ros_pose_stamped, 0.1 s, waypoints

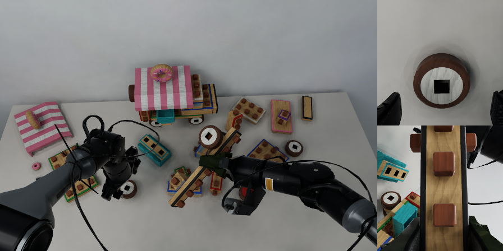R 283 -43 219, 43 81 -40, -18 51 84, 31. L 311 175 55, 1 0 -100, 89 -45 1, 68. Camera 14 15 800, 54 -3 -84, -5 -100 0
right_pose: {position: {x: 0.2828, y: -0.0429, z: 0.2187}, orientation: {x: 0.032, y: 0.836, z: 0.493, w: 0.237}}
right_gripper: {position: 0.0313}
left_pose: {position: {x: 0.3110, y: 0.1754, z: 0.0554}, orientation: {x: 0.851, y: 0.526, z: 0.006, w: 0.005}}
left_gripper: {position: 0.0679}

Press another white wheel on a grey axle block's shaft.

right_pose: {position: {x: 0.2842, y: -0.0418, z: 0.2222}, orientation: {x: 0.023, y: 0.830, z: 0.506, w: 0.233}}
right_gripper: {position: 0.0000}
left_pose: {position: {x: 0.3078, y: 0.1770, z: 0.0468}, orientation: {x: 0.849, y: 0.529, z: 0.001, w: 0.004}}
left_gripper: {position: 0.0686}
